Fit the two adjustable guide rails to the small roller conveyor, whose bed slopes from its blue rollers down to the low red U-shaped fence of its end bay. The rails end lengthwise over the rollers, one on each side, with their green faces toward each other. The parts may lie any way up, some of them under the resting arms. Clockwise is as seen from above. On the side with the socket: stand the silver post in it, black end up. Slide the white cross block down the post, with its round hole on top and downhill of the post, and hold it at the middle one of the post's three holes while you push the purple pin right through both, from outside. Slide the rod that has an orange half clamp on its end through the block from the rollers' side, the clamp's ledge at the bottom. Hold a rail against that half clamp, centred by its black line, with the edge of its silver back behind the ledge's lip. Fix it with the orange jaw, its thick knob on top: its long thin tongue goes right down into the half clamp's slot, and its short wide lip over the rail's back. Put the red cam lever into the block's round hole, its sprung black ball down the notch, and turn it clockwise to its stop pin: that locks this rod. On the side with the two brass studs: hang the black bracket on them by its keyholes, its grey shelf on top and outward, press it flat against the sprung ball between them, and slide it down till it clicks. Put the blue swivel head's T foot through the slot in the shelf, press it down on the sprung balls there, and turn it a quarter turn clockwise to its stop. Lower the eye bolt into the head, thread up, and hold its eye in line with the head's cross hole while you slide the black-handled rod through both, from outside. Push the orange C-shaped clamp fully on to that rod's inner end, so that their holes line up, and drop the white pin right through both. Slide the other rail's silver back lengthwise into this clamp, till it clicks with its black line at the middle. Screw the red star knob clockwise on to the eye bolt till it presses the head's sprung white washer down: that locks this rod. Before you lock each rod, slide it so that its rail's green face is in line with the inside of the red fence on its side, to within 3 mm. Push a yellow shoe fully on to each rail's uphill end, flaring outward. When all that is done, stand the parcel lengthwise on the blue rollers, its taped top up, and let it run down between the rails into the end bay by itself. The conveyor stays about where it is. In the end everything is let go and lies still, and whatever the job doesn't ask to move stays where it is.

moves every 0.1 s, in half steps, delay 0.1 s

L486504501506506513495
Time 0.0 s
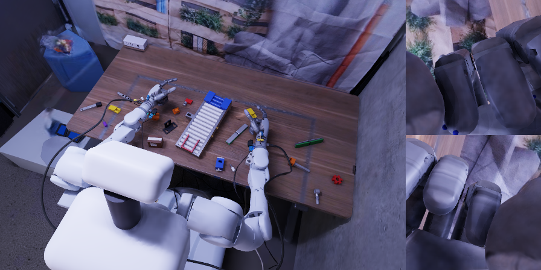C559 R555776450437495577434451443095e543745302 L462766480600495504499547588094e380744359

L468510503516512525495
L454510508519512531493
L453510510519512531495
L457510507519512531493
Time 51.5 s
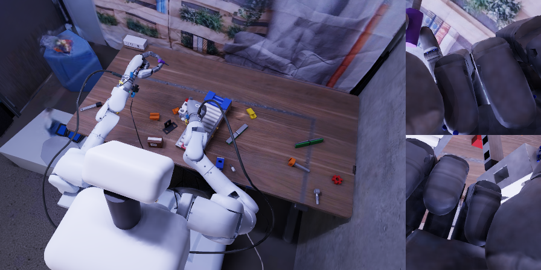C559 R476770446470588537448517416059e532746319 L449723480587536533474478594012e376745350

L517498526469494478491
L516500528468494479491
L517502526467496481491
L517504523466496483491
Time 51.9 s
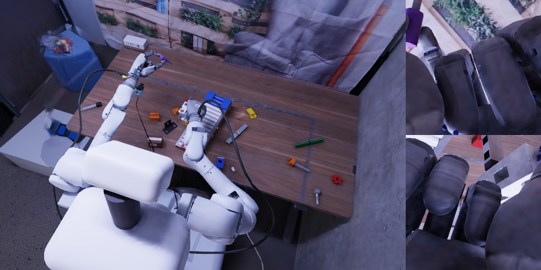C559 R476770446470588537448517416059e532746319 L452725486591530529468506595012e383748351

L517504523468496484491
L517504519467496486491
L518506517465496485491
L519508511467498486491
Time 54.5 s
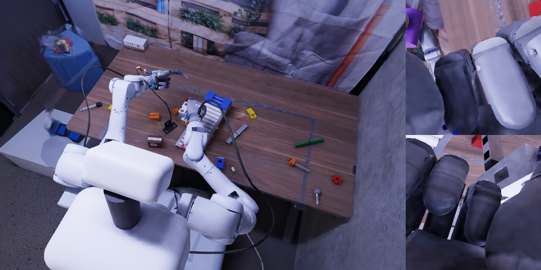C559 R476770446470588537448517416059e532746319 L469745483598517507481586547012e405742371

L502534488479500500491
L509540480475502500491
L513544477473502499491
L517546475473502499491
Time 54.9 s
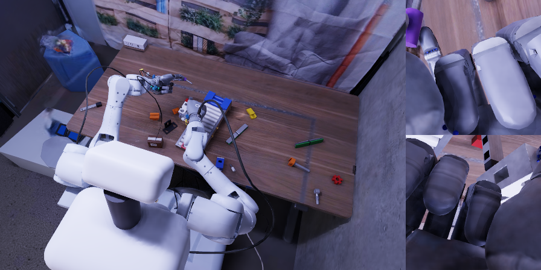C559 R476770446470588537448517416059e532746319 L473751479599515503485593532012e399739375

L519544474476504498491
L516536479480504498491
L513530482482502499491
L509526484487500499491
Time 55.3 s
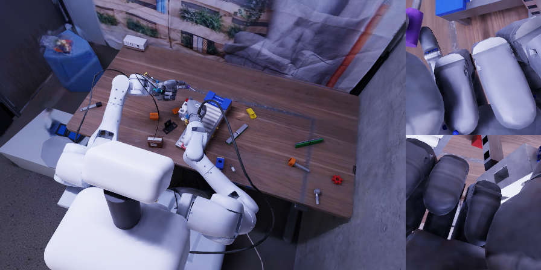C559 R476770446470588537448517416059e532746319 L477758473599512498489598517012e398737377

L507522488488502500491
L509518489489502499491e482490508
L506514494493500501491e476490509
L499518495494500503491
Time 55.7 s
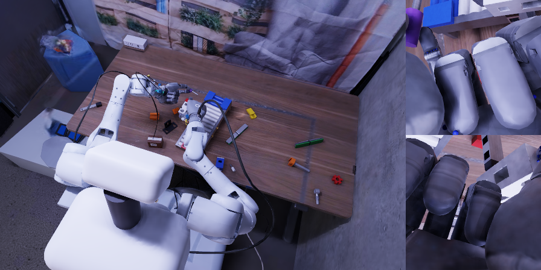C559 R476770446470588537448517416059e532746319 L479761471599510496491599509012e397736379

L502518492495502501491
L504514493493502501491
L504510493e474488508
L502504497e472490505
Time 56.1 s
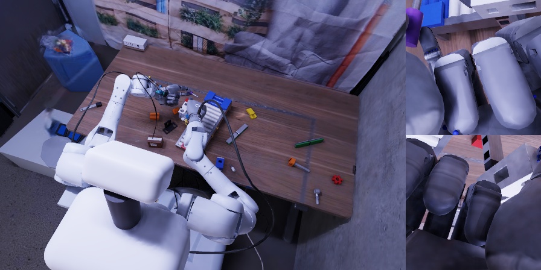C559 R476770446470588537448517416059e532746319 L480763469599509495491600505012e396735380

L493510501
L497506501
hold
hold
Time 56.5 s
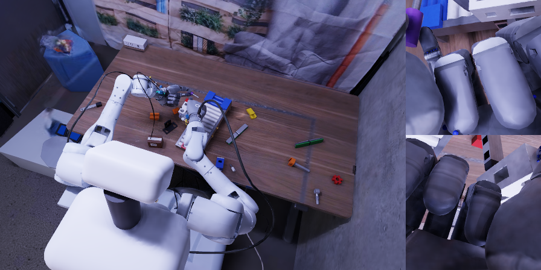C559 R476770446470588537448517416059e532746319 L480764469599510494490599504012e393734380

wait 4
R500502500500498504490
R500504500501496510490
R504504500501496510490
R507504499500496509490
R504502500
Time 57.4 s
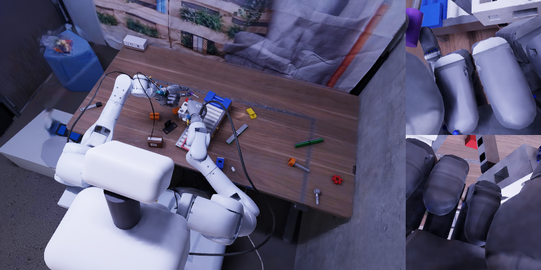C559 R475770446464586536450515415059e533746317 L480764469599510494490599504012e393734380

R506500501
hold
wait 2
R503504499
R503504499
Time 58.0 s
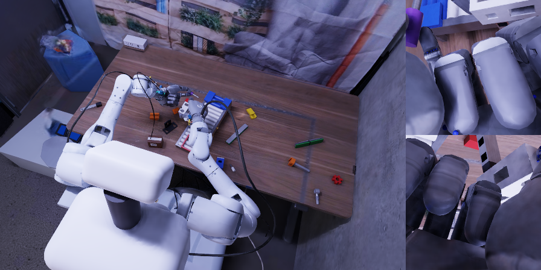C559 R476770446462586536450514414059e534746316 L480764469599510494490599504012e393734380

R503506499
R503506499
R501506498
R502506501
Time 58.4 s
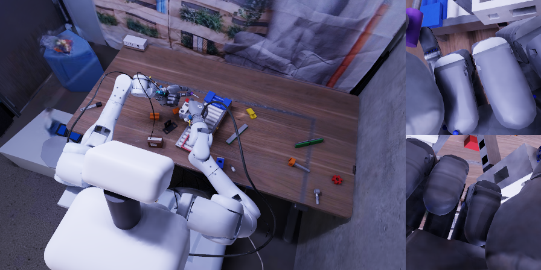C559 R476771446462585536450514414059e534746316 L480764469599510494490599504012e393734380

R502506501
R502506501
R500506500
R500506500499500502490
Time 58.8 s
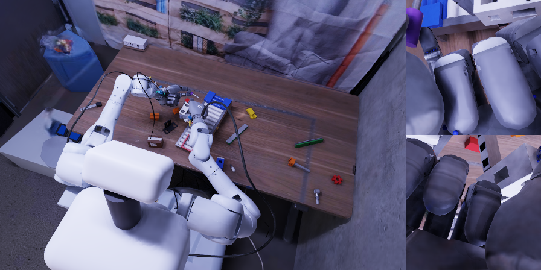C559 R476772446462586536450514414059e534746316 L480764469599510494490599504012e393734380

hold
hold
hold
hold
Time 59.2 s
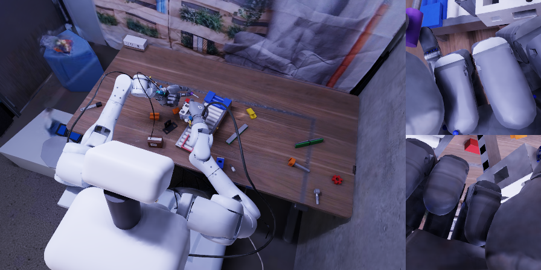C559 R476773446462585535450513414059e534747315 L480764469599510494490599504012e393734380

R500506500
R501512503
R502510501
R502510501
R500512500
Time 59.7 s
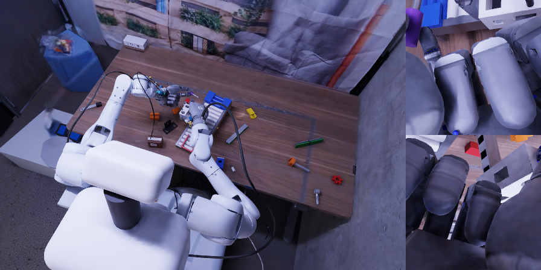C559 R476774446462585535450513414059e533747315 L480764469599510494490599504012e393734380

R500512500
R500510500
R500512500
R500508500
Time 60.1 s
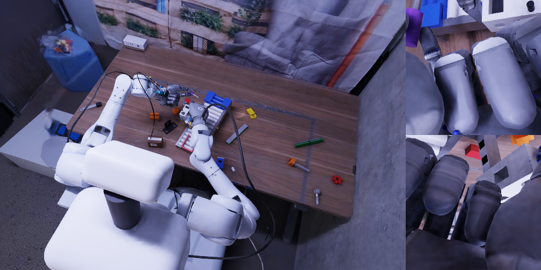C559 R476776447462585535450513414059e533747315 L480764469599510494490599504012e393734380

R500504500
hold
hold
R500506500
R502512501
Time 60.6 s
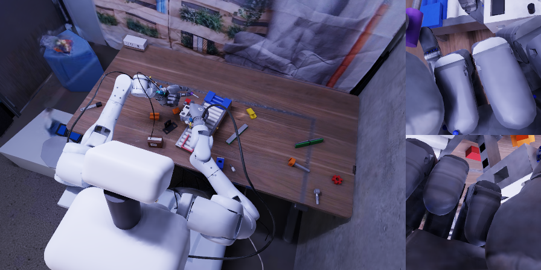C559 R476777447462585535450513414059e533747315 L480764469599510494490599504012e393734380

R502516501
R502516501
R502516501
R502516501
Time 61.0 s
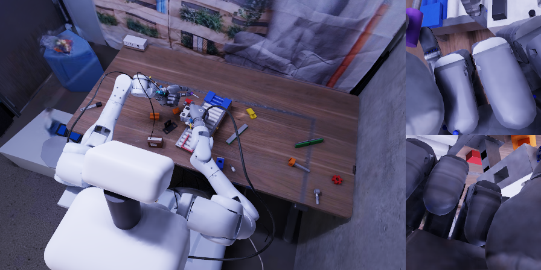C559 R477780447462585535450513414059e533747314 L480764469599510494490599504012e393734380

R500510500
R500504500
hold
hold
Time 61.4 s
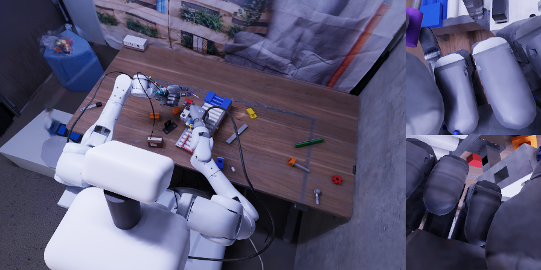C559 R477781447462585535450513414059e532747314 L480764469599510494490599504012e393734380

R500506500498500496490
R500512500
R500512500
R500512500
R501510498
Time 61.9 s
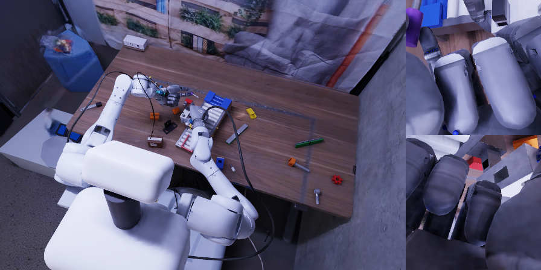C559 R477782447463586535450513414059e532747315 L480764469599510494490599504012e393734380

R501508498
R501504498
R501504498
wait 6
R501502498498500499490
R501502498497500498490
hold
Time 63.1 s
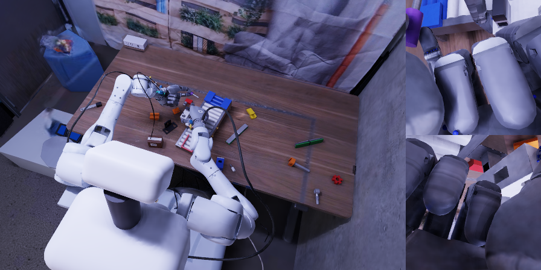C559 R477783447463586534451513414059e532747315 L480764469599510494490599504012e393734380

hold
hold
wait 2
R500500500499498497490
R501502498
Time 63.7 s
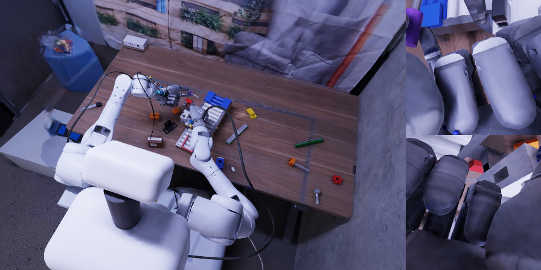C559 R477783447464587534451513414059e532747315 L480764469599510494490599504012e393734380

hold
hold
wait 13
R498500499499502497490
R500502500
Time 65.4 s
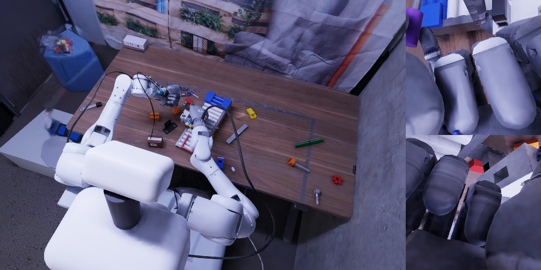C559 R477783447464587533451513414059e533747316 L480764469599510494490599504011e393734380

hold
hold
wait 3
L483486497498498496491
L466472495496496495491
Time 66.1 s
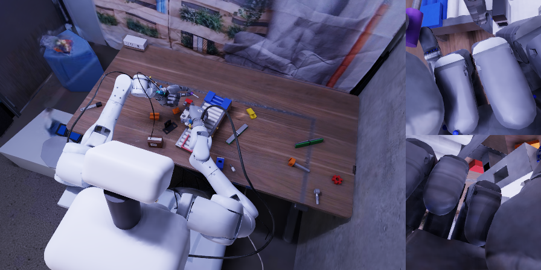C559 R477783447465588534451514414059e532747316 L480764469599510494490599504011e393734380

L440476491495494497491
L429484487493492496491e425490482
L443496491495494497491e423484486
L448538491496496502491
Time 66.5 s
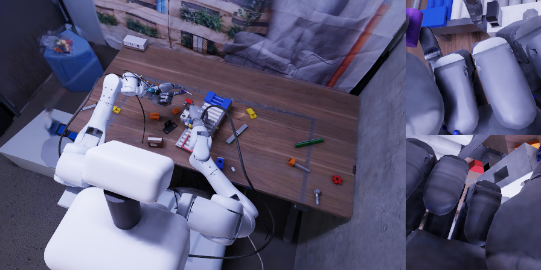C559 R477783447465588533451514414059e532747316 L471757467600504498496600500011e385734378

L456560484496496500491
L457564482494496499491e451498470
L469558485494496499491e449488480
L474560490
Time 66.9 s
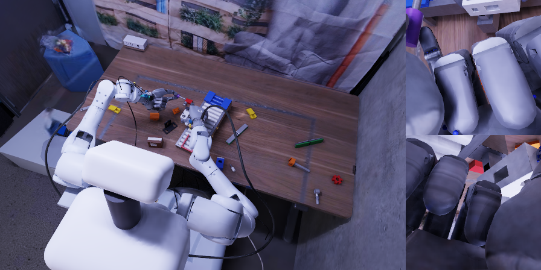C559 R477783447465588533451514414059e532747316 L463766465600502501498600497011e376733373

L482556487
L489538491
L497528494e483492497
L503526495e485490498
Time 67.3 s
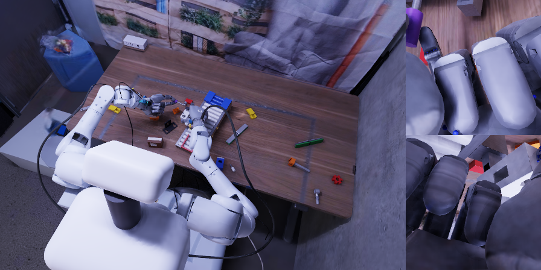C559 R477783447465588533451514414059e532747316 L460774464600504501496600496011e372733371

L502528492
L504522493498500499491
L504518493
L504518493
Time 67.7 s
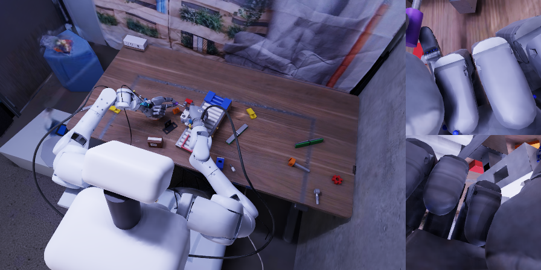C559 R477783447465588533451514414059e532747316 L461778463600503501497600496011e371732371

L504518493
L503516495
L503512495
L504506498
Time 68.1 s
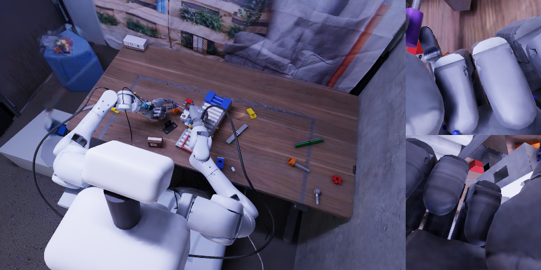C559 R477783447465588533451513414059e532747316 L461780463600503501497600496011e371732370

L502504497
L501502498
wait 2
L504502498500502504491
L505504496500502509491
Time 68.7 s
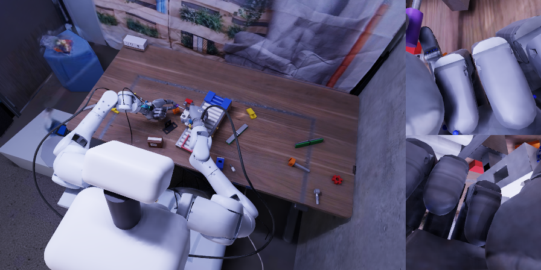C559 R477783447465588533451513414059e532747316 L461781462600503501497600496011e371733370

L505500499
L505498499
hold
hold
